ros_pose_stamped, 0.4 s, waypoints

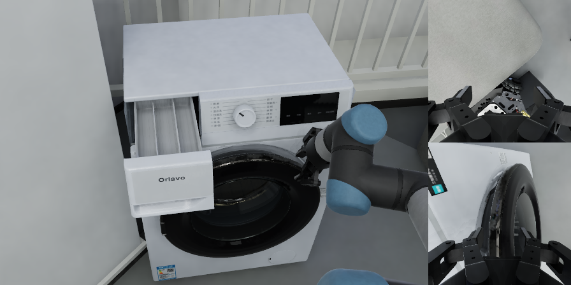R 434 -671 256, 43 -21 -88, -47 78 -42, 50. L 329 250 303, -3 1 -100, -65 -76 2, 85. Camera 172 8 1021, 44 -56 -70, -78 -62 1
right_pose: {position: {x: 0.4340, y: -0.6709, z: 0.2556}, orientation: {x: -0.288, y: 0.925, z: -0.170, w: 0.181}}
right_gripper: {position: 0.0502}
left_pose: {position: {x: 0.3288, y: 0.2501, z: 0.3034}, orientation: {x: 0.937, y: -0.348, z: -0.018, w: 0.002}}
left_gripper: {position: 0.0850}

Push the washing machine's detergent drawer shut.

right_pose: {position: {x: 0.4110, y: -0.5891, z: 0.3045}, orientation: {x: -0.474, y: 0.814, z: -0.318, w: 0.105}}
right_gripper: {position: 0.0500}
left_pose: {position: {x: 0.3288, y: 0.2502, z: 0.3033}, orientation: {x: 0.937, y: -0.348, z: -0.018, w: 0.002}}
